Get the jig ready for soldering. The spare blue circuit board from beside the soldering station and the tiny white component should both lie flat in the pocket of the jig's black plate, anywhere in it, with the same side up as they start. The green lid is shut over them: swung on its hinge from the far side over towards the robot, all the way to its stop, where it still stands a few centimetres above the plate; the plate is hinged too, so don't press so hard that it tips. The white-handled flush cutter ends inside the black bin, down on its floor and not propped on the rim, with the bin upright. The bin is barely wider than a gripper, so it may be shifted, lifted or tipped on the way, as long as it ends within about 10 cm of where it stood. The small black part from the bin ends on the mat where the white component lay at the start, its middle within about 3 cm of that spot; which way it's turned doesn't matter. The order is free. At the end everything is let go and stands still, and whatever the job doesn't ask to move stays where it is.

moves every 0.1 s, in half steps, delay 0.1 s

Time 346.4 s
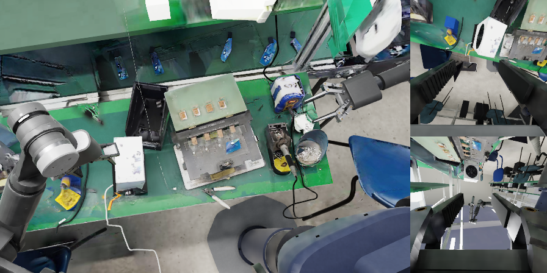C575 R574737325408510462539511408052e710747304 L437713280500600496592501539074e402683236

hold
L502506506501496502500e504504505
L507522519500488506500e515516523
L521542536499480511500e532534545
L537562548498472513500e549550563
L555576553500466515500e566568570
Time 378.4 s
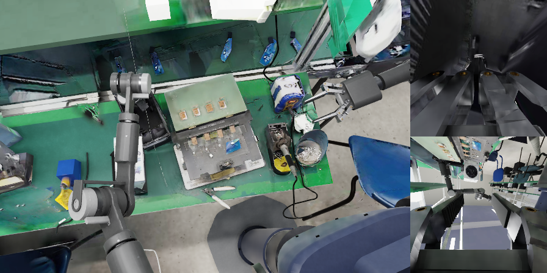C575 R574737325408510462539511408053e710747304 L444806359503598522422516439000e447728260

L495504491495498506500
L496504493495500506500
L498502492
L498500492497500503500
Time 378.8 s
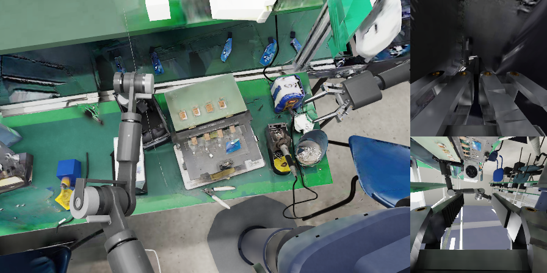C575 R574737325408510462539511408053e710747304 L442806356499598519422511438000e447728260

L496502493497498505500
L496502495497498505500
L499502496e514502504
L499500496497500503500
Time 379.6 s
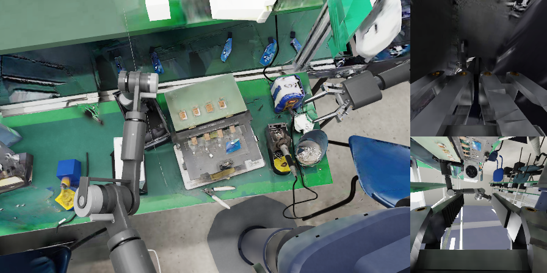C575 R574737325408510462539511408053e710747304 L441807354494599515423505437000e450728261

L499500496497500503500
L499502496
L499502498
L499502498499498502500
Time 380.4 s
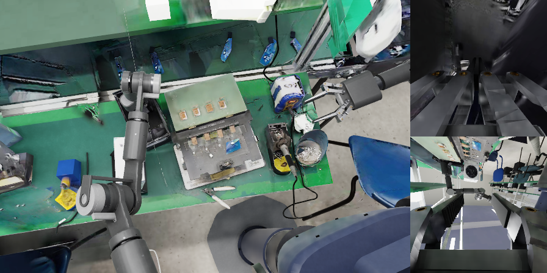C575 R574737325408510462539511408053e710747304 L440808352491599512423501436000e450728262

hold
L500502500
L498504501
L500500500
L500500500
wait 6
L500488500500500500514
L501474502502500499506
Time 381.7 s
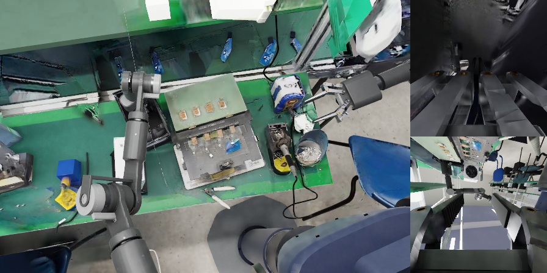C575 R574737325408510462539511408053e710747304 L440808352491599512423501436001e450728262

L504480505505500494508
L504492505505500490500
L504496505505500490500
L504496505504500493500
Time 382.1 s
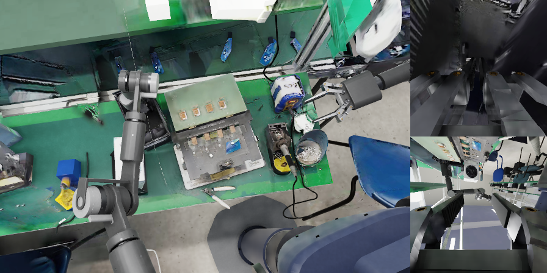C575 R574737325408510462539511408053e710747304 L442804353495599515423506437007e448728261

L503498503504500493500
L501500504504498493500
L501500502505498494500
hold
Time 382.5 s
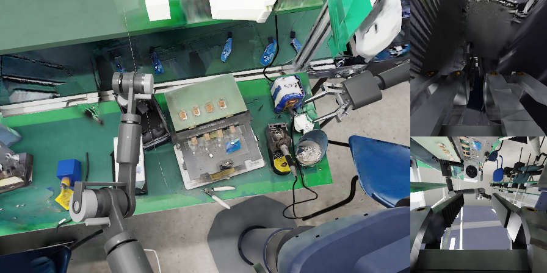C575 R574737325408510462539511408053e710747304 L443804355501598518423512437007e447729259

L500500500501500498505
L503500503503500495505
L501500504503500495500
L501500502503500495500
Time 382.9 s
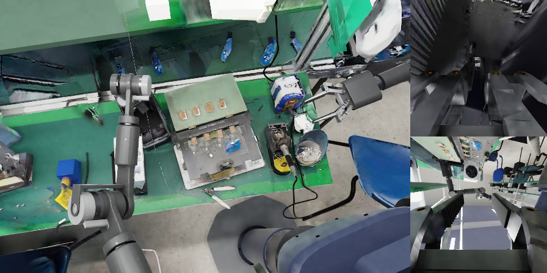C575 R574737325408510462539511408053e710747304 L444804355503598520424515437011e446729258

hold
L500500500501500496500
L501500502503500495500
L501500502503500495500
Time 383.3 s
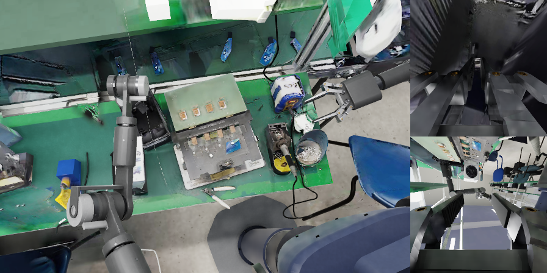C575 R574737325408510462539511408053e710747304 L445804356506597521424519438011e445730258

L501500502503500495500
L501500504503500495500
hold
L498500499500498500511
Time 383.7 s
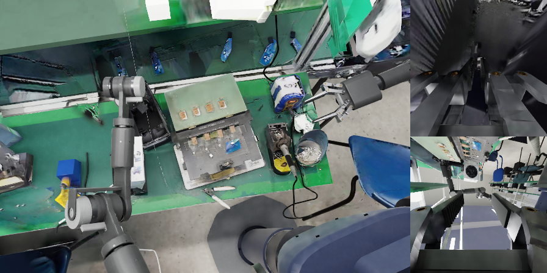C575 R574737325408510462539511408053e710747304 L446803357510597524425523438011e444730257

L498498499500498500511
L498498499500500500508
hold
hold
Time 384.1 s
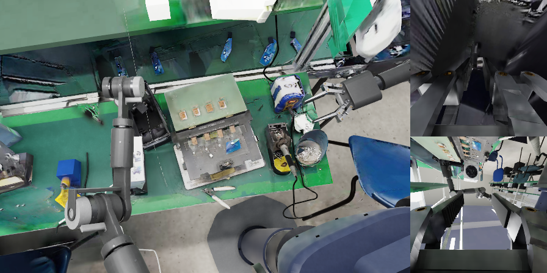C575 R574737325408510462539511408053e710747304 L445803356510597524425523438020e444730257

hold
L498502501500500500512
L498504501499500502512
L498504501497500503508
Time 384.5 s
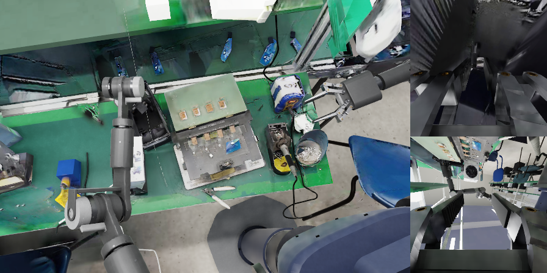C575 R574737325408510462539511408053e710747304 L445804356510597524425523438027e444730257

L499502502
L499500504499500502500
L499502502497500503500
L501502504
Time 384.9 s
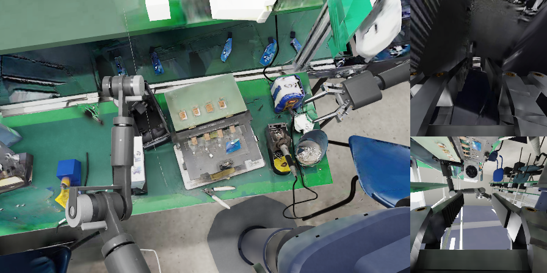C575 R574737325408510462539511408053e710747304 L444805356508597521425520437031e445729258

L501502504499502502500
L501504502497502503500
L501504502
L499500504499500502500
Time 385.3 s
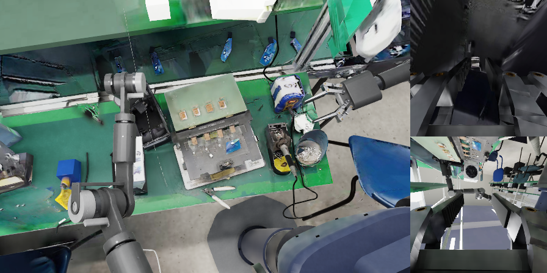C575 R574737325408510462539511408053e710747304 L443806356507598519424518437031e447728260

L499502502497500505500
L501502502
L505504503
L502504501
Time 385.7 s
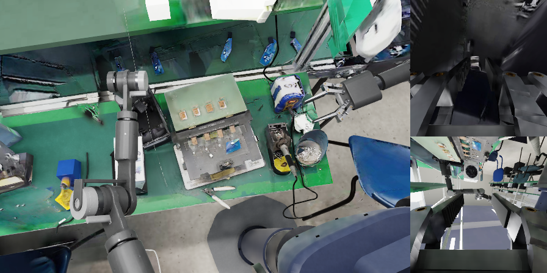C575 R574737325408510462539511408053e710747304 L443806356505598518424515437031e448727261

L502504501
L502506501
L502506501
L502504499
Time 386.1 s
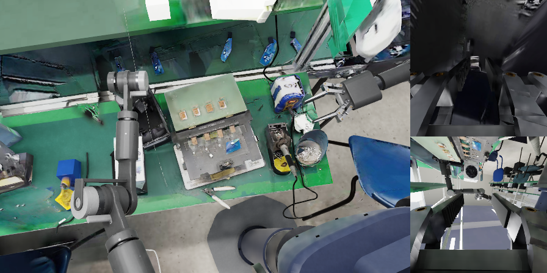C575 R574737325408510462539511408053e710747304 L443807356505598518424515437031e448727261

L502504499
L502506501
L502504501
L502504499
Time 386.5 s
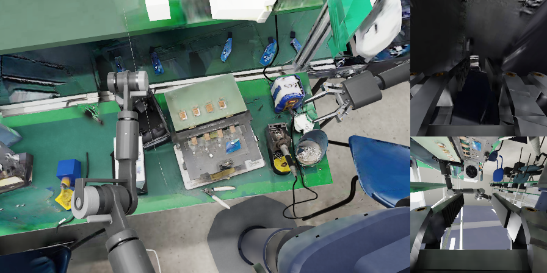C575 R574737325408510462539511408053e710747304 L442807357505598518424515437031e448727261

L502506501
L502506501
L502504499
L500500500
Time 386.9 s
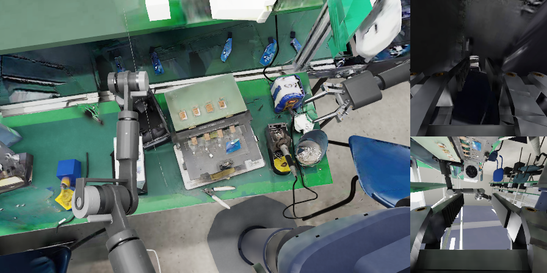C575 R574737325408510462539511408053e710747304 L442808357504598518424515437031e449727262

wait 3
L499502498497500503500
L499502496494500508500
L501500498494500508500
L501500498493500506495
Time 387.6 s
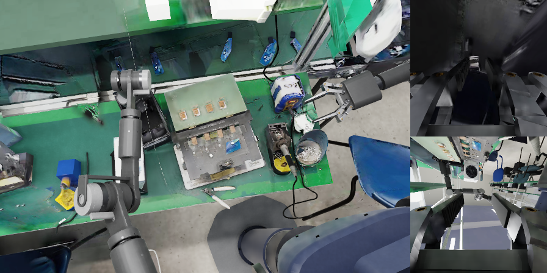C575 R574737325408510462539511408053e710747304 L442808357502599517424512437031e450726263

L499502498492500509495
L502500501495500506494
L504500501499500502492
L499502498499500502493
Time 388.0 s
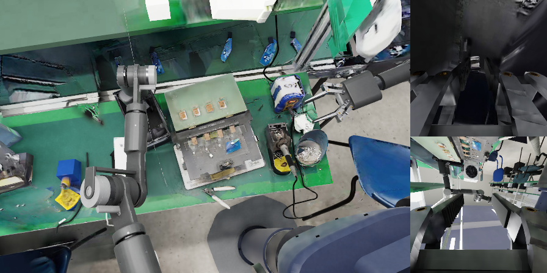C575 R574737325408510462539511408053e710747304 L442808356497599512424506436025e454723266

L499502498498500501490
L502502499500500500490
L502502499500500500492
L501502498500502500493
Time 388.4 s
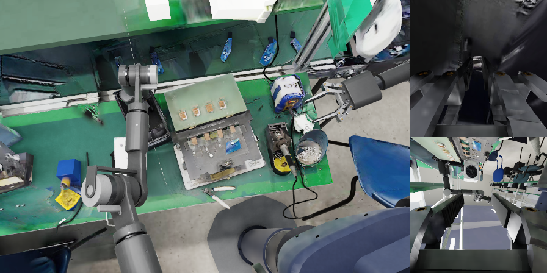C575 R574737325408510462539511408053e710747304 L442808356496599512424505436017e455723266

L502502499500500500495
L502502499500500500505e511500503
hold
L504504499
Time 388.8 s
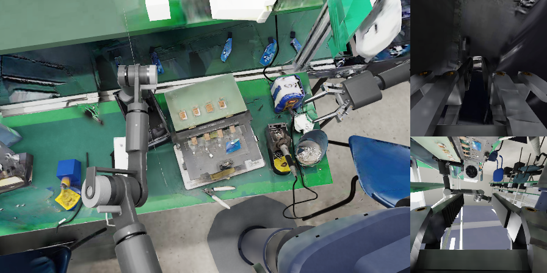C575 R574737325408510462539511408053e710747304 L441808356496599512424505436017e455723266

L502504499
hold
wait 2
L504474493
L507448488
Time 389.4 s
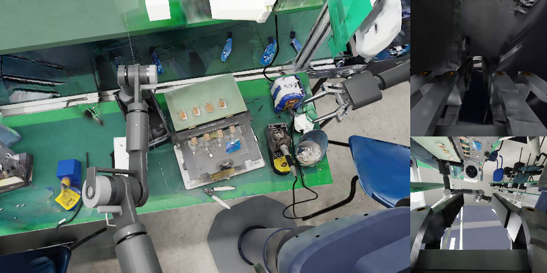C575 R574737325408510462539511408053e710747304 L442807356496599512423504436017e455724266

L506424486
L506406484
L508398483500498500500
L510398483
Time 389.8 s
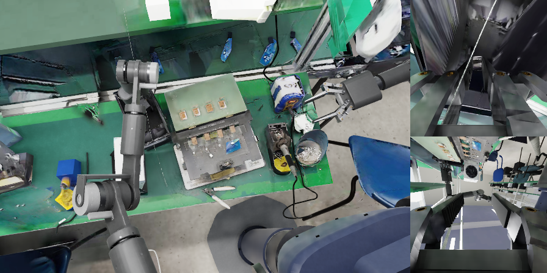C575 R574737325408510462539511408053e710747304 L445792351497599510423504436017e450724264

L528412467502486501500
L546428449501474502500
L553436439501472502500
L553440431499468502500
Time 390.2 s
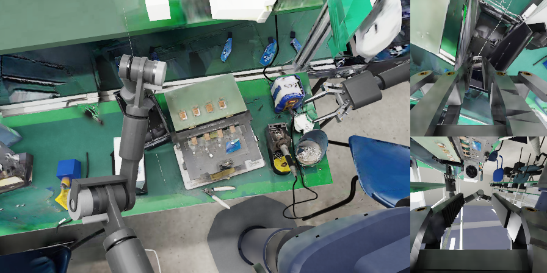C575 R574737325408510462539511408053e710747304 L451773342494599509434502425017e448724263

L550442427499470502500
L549440425501470502500
L537450435501476502500
L529462448500482500500
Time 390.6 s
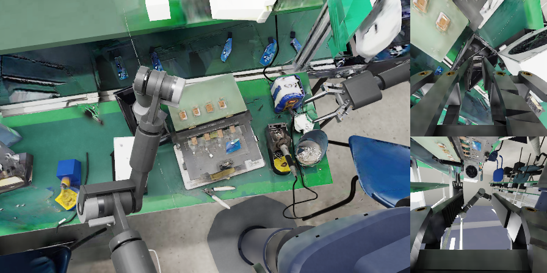C575 R574737325408510462539511408053e710747304 L459761325489599505454500411017e452727262

L517480474500490500500
L510496497
hold
hold
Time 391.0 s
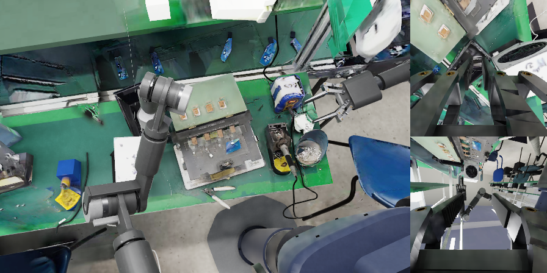C575 R574737325408510462539511408053e710747304 L462757320489599505460500408017e455728263

hold
hold
hold
hold
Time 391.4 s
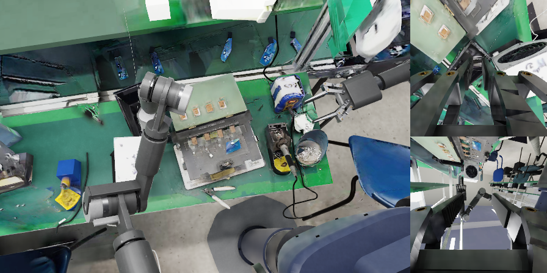C575 R574737325408510462539511408053e710747304 L462757320489599505460500408017e455729263

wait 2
L500502500e499502498
L499506498500496500500e499504496
L500512494500488500500e498508492
L499518490499484498500e497514490
